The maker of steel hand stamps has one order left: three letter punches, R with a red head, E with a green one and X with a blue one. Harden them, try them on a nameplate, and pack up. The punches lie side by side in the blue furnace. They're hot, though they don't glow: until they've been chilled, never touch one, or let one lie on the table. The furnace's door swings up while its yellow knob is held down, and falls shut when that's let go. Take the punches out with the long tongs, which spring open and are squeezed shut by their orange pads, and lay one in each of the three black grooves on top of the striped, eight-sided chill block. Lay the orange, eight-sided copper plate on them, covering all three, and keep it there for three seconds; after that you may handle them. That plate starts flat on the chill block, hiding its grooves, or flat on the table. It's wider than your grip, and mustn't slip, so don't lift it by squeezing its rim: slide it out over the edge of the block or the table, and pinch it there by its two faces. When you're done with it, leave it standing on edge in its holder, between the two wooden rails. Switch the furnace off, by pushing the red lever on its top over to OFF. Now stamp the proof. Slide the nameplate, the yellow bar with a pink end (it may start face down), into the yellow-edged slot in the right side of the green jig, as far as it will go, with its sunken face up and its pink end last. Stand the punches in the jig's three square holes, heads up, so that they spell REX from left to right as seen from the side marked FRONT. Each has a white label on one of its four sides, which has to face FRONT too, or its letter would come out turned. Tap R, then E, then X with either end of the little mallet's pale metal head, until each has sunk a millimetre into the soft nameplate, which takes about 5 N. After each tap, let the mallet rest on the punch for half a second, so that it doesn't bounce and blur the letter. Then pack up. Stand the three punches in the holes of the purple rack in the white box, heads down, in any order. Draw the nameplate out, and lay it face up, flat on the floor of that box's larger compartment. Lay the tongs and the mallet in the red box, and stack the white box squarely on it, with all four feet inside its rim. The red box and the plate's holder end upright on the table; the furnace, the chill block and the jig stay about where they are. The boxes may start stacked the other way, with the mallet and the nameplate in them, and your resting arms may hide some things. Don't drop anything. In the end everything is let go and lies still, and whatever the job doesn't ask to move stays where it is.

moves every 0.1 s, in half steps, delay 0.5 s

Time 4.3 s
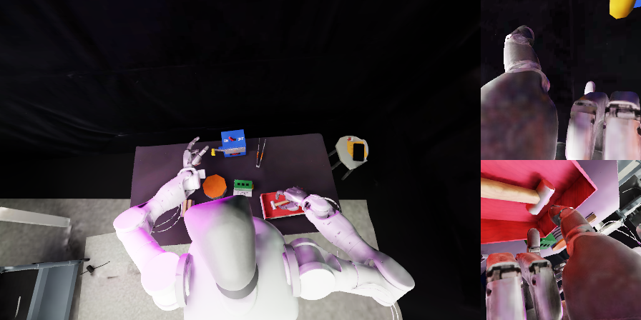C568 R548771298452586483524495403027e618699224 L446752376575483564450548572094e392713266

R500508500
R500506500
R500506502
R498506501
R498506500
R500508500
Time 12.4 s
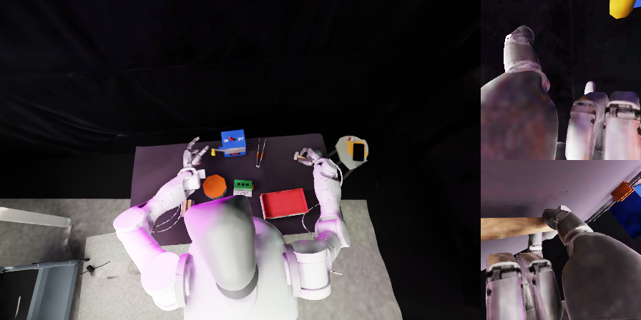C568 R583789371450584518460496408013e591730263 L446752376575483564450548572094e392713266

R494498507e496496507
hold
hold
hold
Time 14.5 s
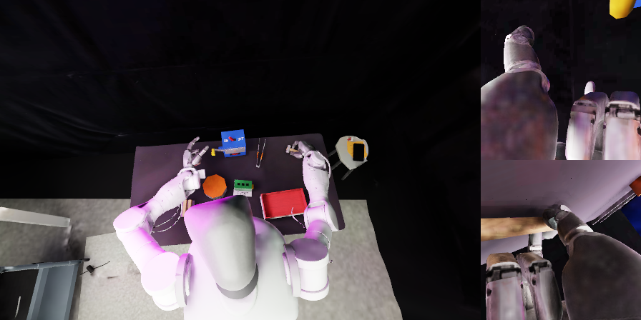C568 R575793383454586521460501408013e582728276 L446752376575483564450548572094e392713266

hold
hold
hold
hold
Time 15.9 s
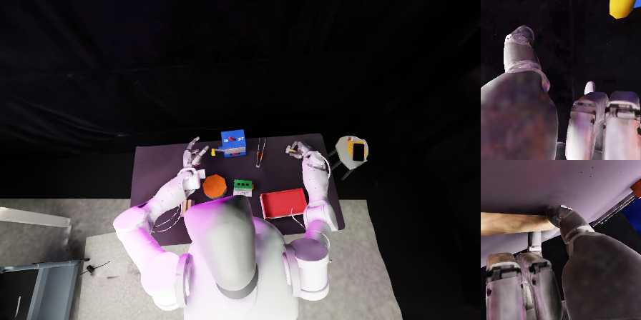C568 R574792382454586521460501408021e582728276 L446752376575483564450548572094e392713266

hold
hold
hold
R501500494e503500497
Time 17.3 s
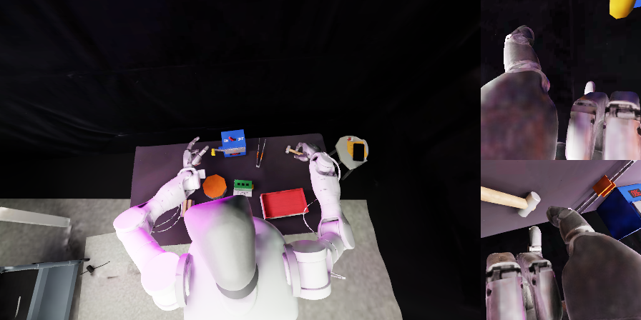C568 R576775368457589516468502405021e596728258 L446752376575483564450548572094e392713266

R443488394490470489500e532460452
R443488400492472492500e526460461
R450488414493476494500e521466470
R462492435493482496500e515474481
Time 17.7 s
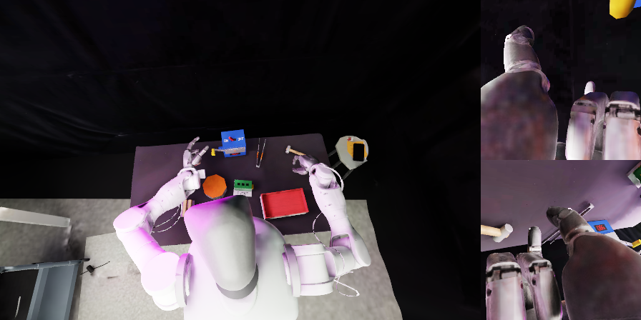C568 R570773346464593505485500401021e605724243 L446752376575483564450548572094e392713266

R478496462497490497500e509484490
R493498486e503494495
hold
hold
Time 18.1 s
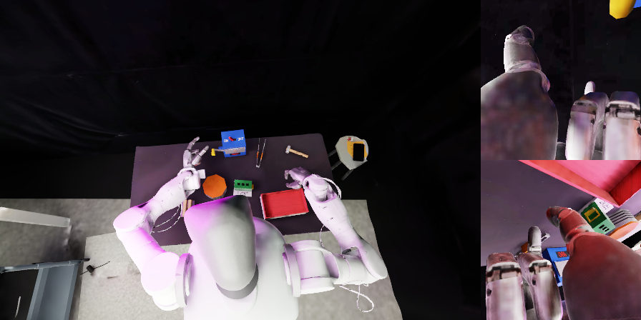C568 R559770324471595493506494400021e611716233 L446752376575483564450548572094e392713266

hold
hold
R496506493500496500500e500500500
R484516480498490500500e500500498
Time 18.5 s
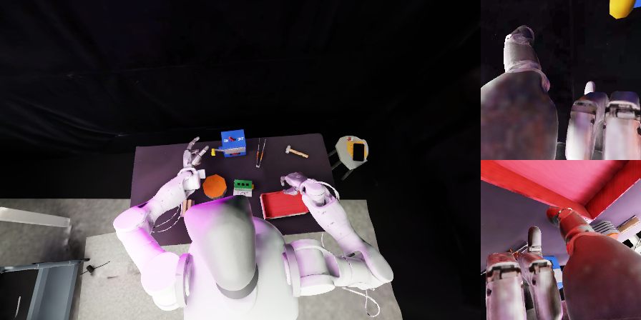C568 R555769318473596489512492401021e613713231 L446752376575483564450548572094e392713266

R481518477498488500500e500500498
R490508489500494500500e500500498
hold
hold
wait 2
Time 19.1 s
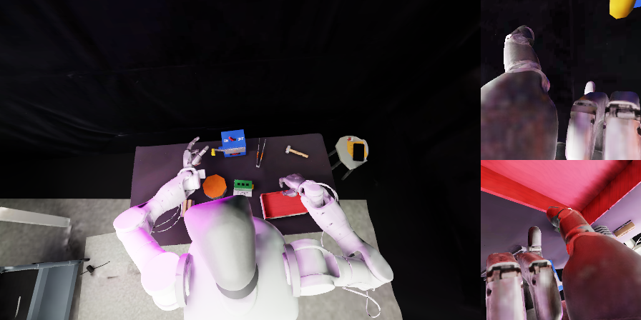C568 R553771315474596487517491402021e613713231 L446752376575483564450548572094e392713266

R500502500
R500506498
R502508499
R502506499
R500506500
R500508500
R500504500
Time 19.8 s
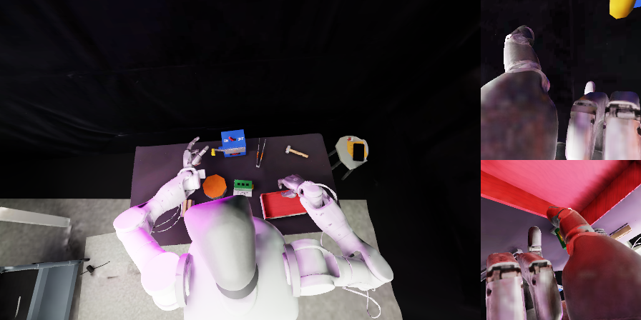C568 R553772314474596487518491402021e613713230 L446752376575483564450548572094e392713266

R498504500
R498506500
R500506500
R500506500
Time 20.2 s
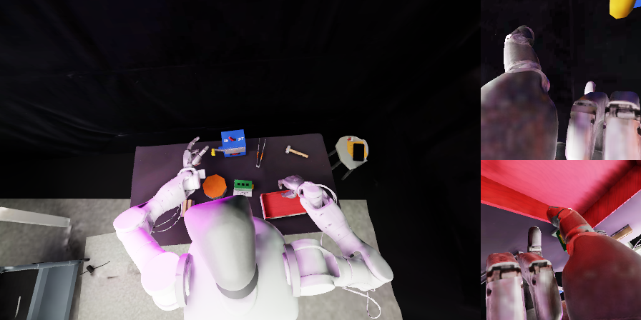C568 R553774314474596487518491402021e612714230 L446752376575483564450548572094e392713266

R500504500
R500504500
R500506500
R498508500
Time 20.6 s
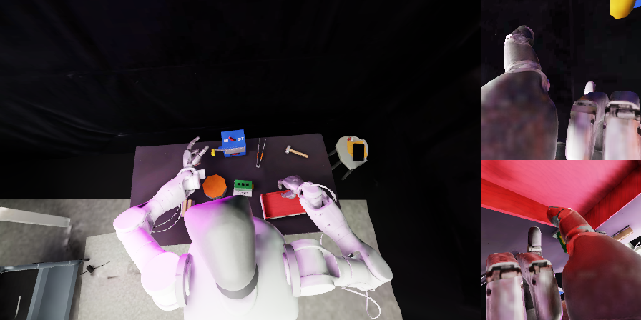C568 R553775314474596487518491402021e612714230 L446752376575483564450548572094e392713266

R498508500
R500504500
R500504500
R500506500
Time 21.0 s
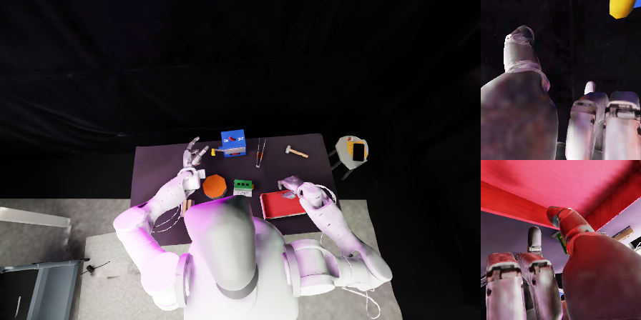C568 R553776314474596487518491402021e612714230 L446752376575483564450548572094e392713266

R498506500
R498506500
R500504500
R500502500502500500477
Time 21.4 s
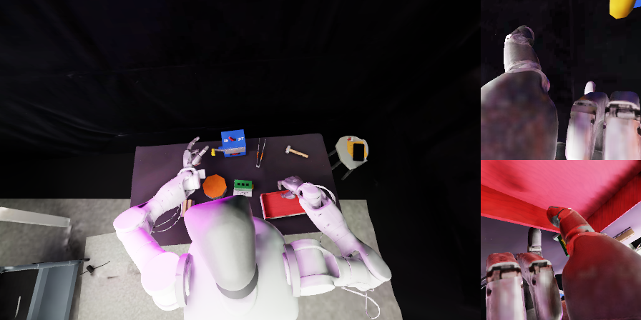C568 R553777314474596487518491402021e612715230 L446752376575483564450548572094e392713266

R500500500502500500477
hold
hold
hold
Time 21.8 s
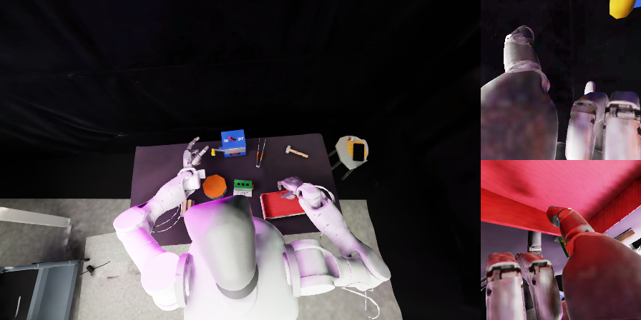C568 R553778314474596487518491402021e611715230 L446752376575483564450548572094e392713266

hold
hold
hold
hold
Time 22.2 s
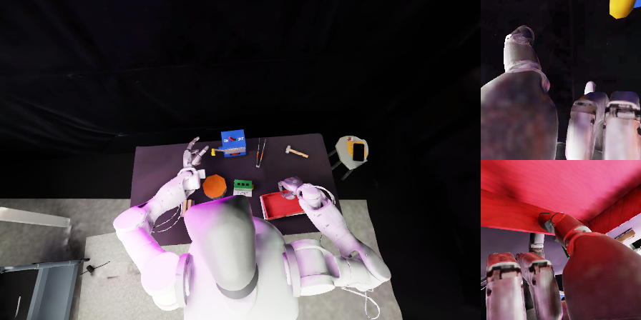C568 R553778314474596487518492402001e612715230 L446752376575483564450548572094e392713266

hold
R500476500
R500450500
R502434500
R502428500
R502426500
R502424500
R502424500
R502424499
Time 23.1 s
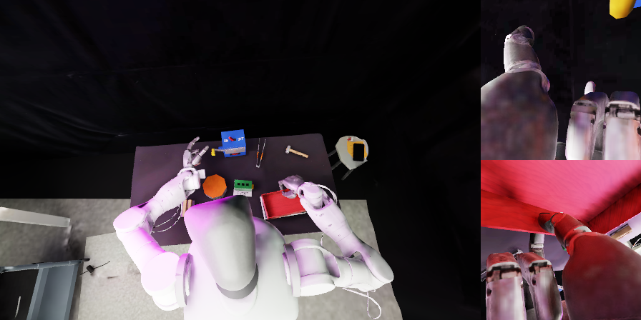C568 R553771314474596488518492402001e613713230 L446752376575483564450548572094e392713266

R500458498
R500490500
hold
hold
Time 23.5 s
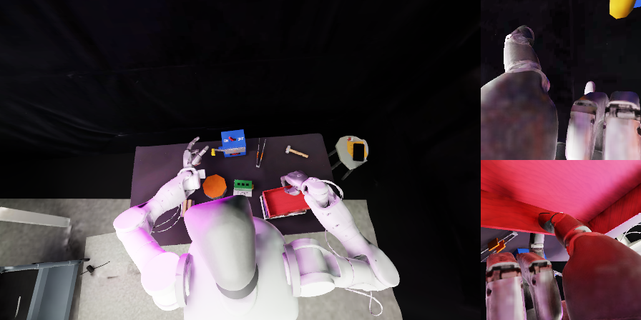C568 R553755314474596487518492402001e615709230 L446752376575483564450548572094e392713266

hold
R497466530
R490432559
R496452542
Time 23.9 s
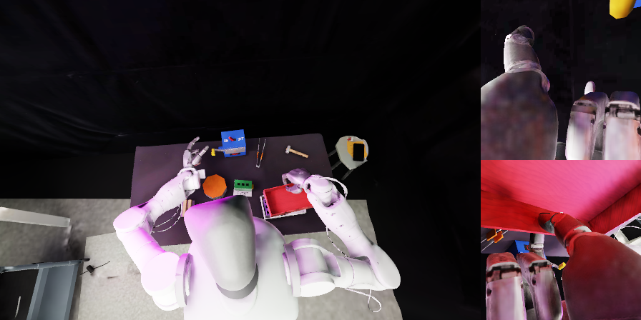C568 R553747314474596488518492402001e615708231 L446752376575483564450548572094e392713266

R502486511e507480514
Re504488501
hold
hold
hold
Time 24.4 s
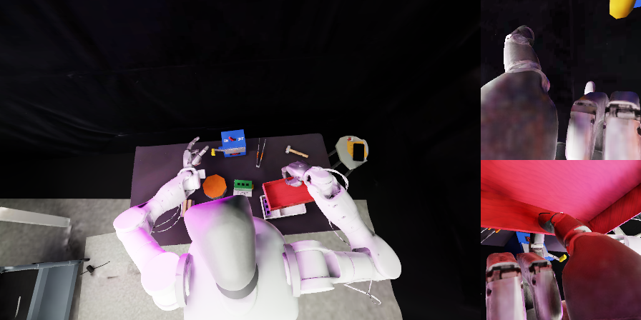C568 R552739321474596487518492402001e616705238 L446752376575483564450548572094e392713266

hold
hold
R504502507500502502500e499500504
R512512526499508504500e496508507
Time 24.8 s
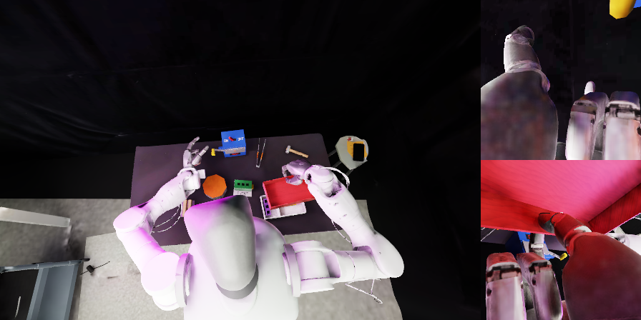C568 R552738321474596487518492402001e617704240 L446752376575483564450548572094e392713266

R524526547501516506500e491520512
R538540566500524508500e488528518
R544556576500528510500e482534524
R544570582500530508500e478538532
R544582584499530506500e474538541
R538588581497528503500e470534546
R533590576498524500500e469530552
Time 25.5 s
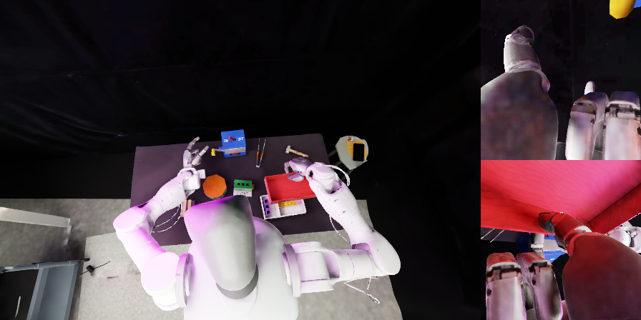C568 R556743329470595490510492401001e616706242 L446752376575483564450548572094e392713266

R527586570499520496500e467524554
R522578563499518494500e467518552
R518564554500514492500e470512548
R517550543500510490500e474506541
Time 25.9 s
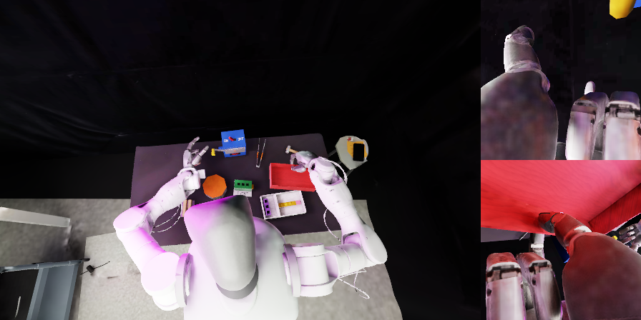C568 R565759346464593496488491401001e611714249 L446752376575483564450548572094e392713266

R511534533500506492500e480502532
R506518520501502494500e487502520
R502506509e496500507
hold
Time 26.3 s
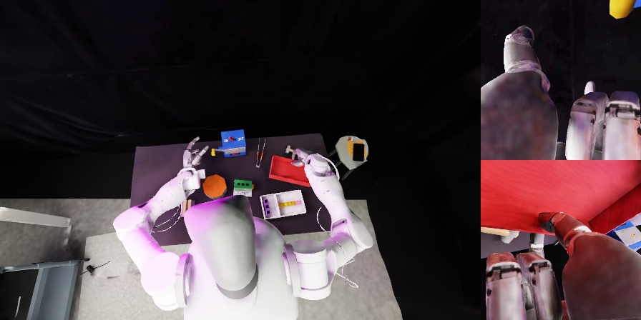C568 R570777360467594500473491404001e604718259 L446752376575483564450548572094e392713266

hold
hold
hold
R500502500506506499500
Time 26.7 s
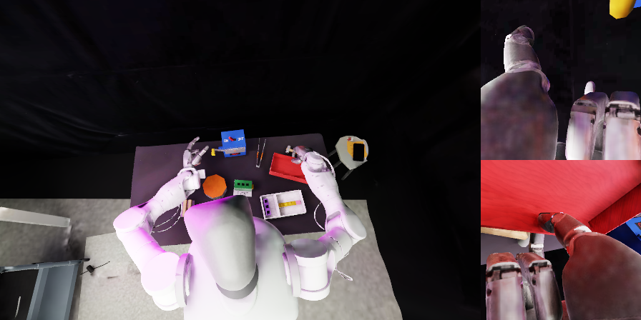C568 R572783365472596502469493405001e601719265 L446752376575483564450548572094e392713266

R500504500511510496500
R499508498512512495500
R500508498512510495500
R499508498507506497500
R500508500
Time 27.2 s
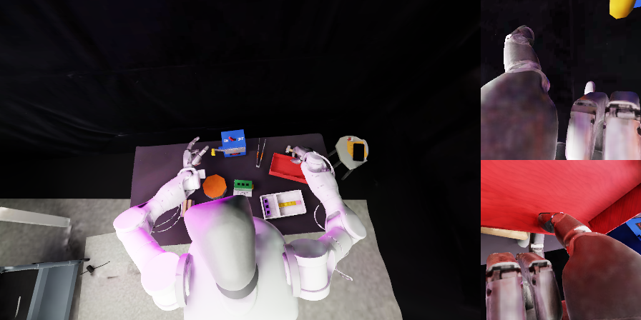C568 R572783366472596503468494405001e601719265 L446752376575483564450548572094e392713266

R500508500
R500504500
R498504500
R498506500
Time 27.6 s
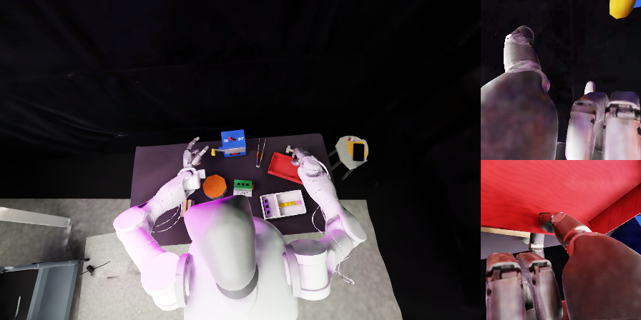C568 R572785366476596513461503408001e601721262 L446752376575483564450548572094e392713266

R500508500
R500506500
R498504500
R498506500
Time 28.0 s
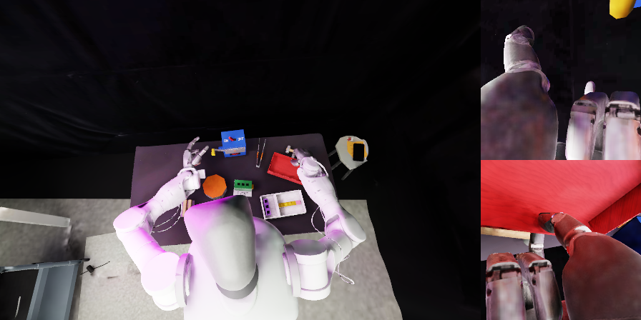C568 R572786366476596513461503408001e601722262 L446752376575483564450548572094e392713266

R500508500
R500506500
R498502500500500500519
R498500500500500500519
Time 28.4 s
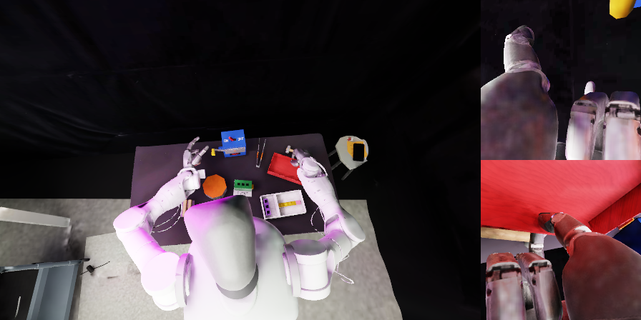C568 R572787366476596513461503408001e600722262 L446752376575483564450548572094e392713266

R500500500500500498513
hold
hold
hold
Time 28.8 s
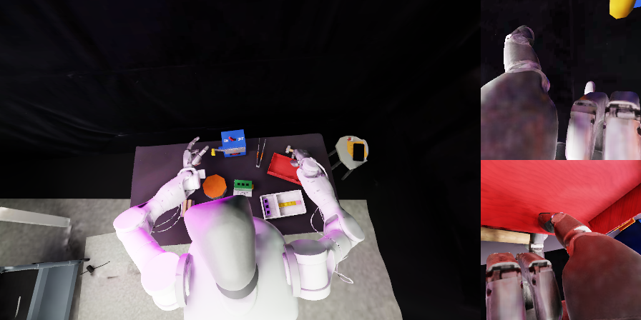C568 R572788366476596514461503408003e600722262 L446752376575483564450548572094e392713266

hold
hold
hold
hold
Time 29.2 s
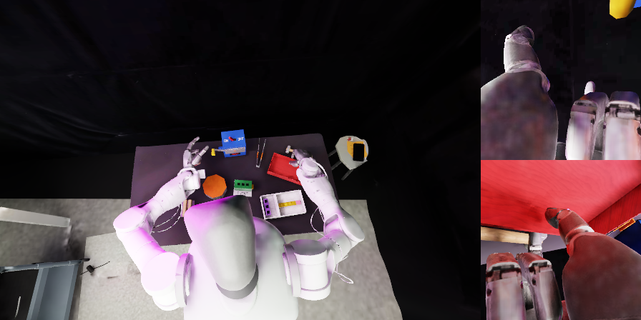C568 R572788366477596514461504408017e600722262 L446752376575483564450548572094e391713265

hold
L486504489499500498500e491504486
L453506456497496493500e465510447
L414502420496494491500e441506402
L393488398497496495500e431490375
L397468395501500504500e437468374
L426458413504504509500e452454398
L462468444502504509500e473462440
L487488478e489482477
L497498495
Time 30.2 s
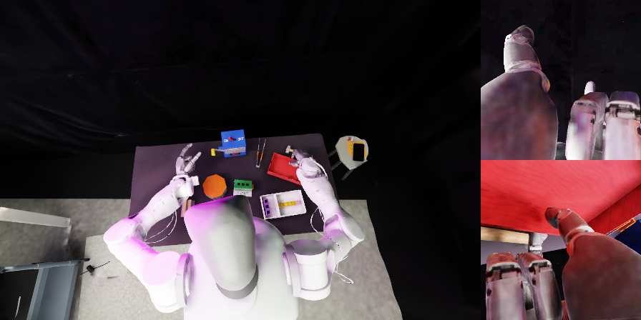C568 R572788366477596514461504408017e600722262 L434752364573480566451551570094e384714253

hold
hold
hold
R503464497
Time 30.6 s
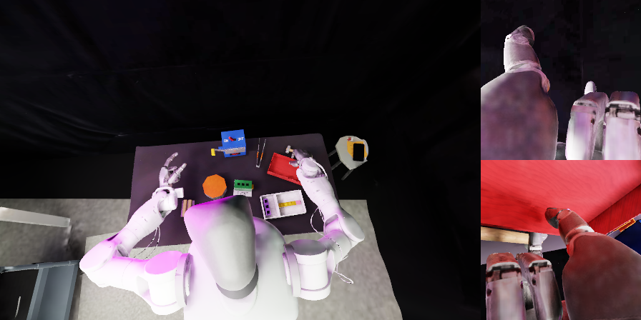C568 R572788366477596514461504408017e600722262 L421745349575483564450548572094e375707235

R508428494
R509418496
R504422499
R502422500
R502422500
R502422500500500500507
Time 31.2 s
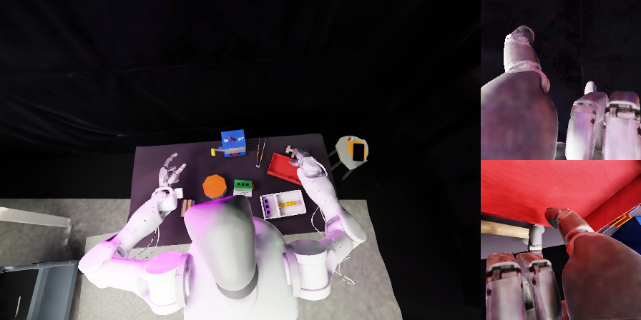C568 R572783365477596514461504408017e602721262 L421745349575483564449548572094e375707234

R502422500500500500507
R502456499
R502488499
hold
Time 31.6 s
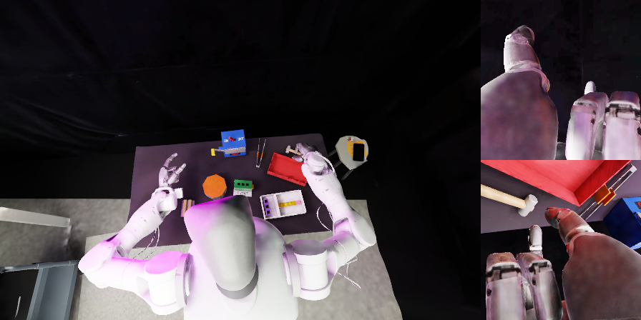C568 R573766365477596514461504408017e607715260 L421745349575483564449548572094e375707234

Re496508499
Re496508499
R488506499497498503500e495506503
R459518500496494509500e489510512
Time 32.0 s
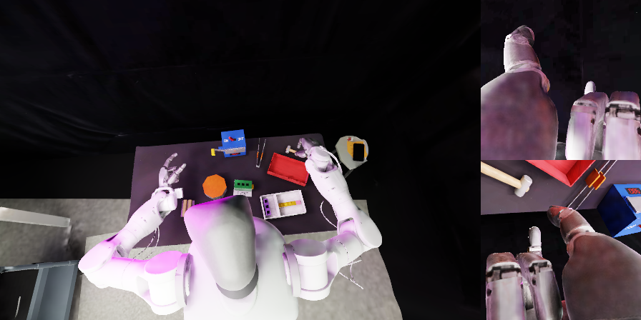C568 R573754365477596514461504408023e609711260 L421745349575483564449548572094e375707234

R419530501494490517500e478520524
R379538500491486522500e467526535
R343542496489482528500e454528547
R312540488488476532500e444528555
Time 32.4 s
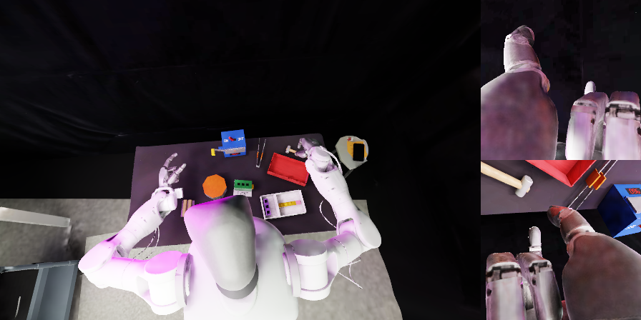C568 R573754365476596513461503408023e608712261 L421745349575483564449548572094e375707234

R290532477487472530500e434524562
R276522463485470527500e424516568
R272514448486466523500e417506573
R279508435487464520500e411494571
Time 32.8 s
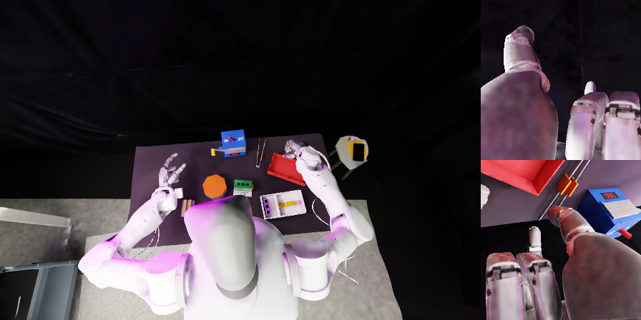C568 R553761364463593505469493405023e603715266 L421745349575483564449548572094e375707234

R295502427489464514500e408484569
R319500422492466506500e407474562
R344502422496468499500e409466554
R372506426499472496500e413462545
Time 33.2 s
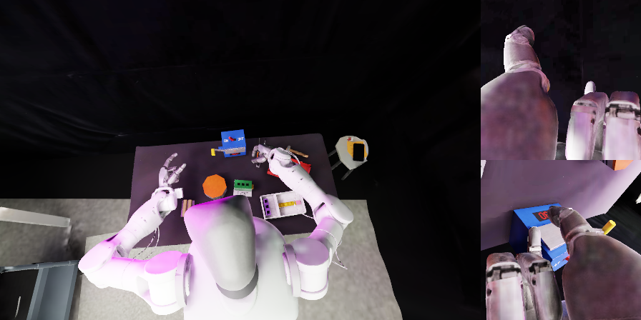C568 R509768358445582486492478403023e589719280 L421745349575483564449548572094e375707234

R398508437501476494500e422462535
R422508449504480493500e432464527
R443506462506484493500e444468520
R461504474505488495500e458476513
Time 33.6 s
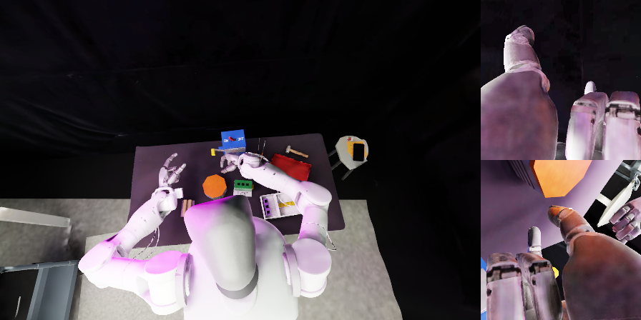C568 R470770342446576465518470406023e570714293 L421745349575483564449548572094e375707234

R475500484503492497500e474486506
R486496490e489496502
R493496494
R495498497
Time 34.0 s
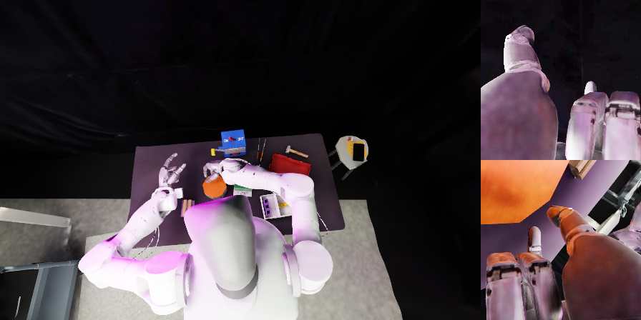C568 R452772331456580459531470410023e555707301 L421745349575483564449548572094e375707234

R495498497
R495496497
R493496494
R495498497
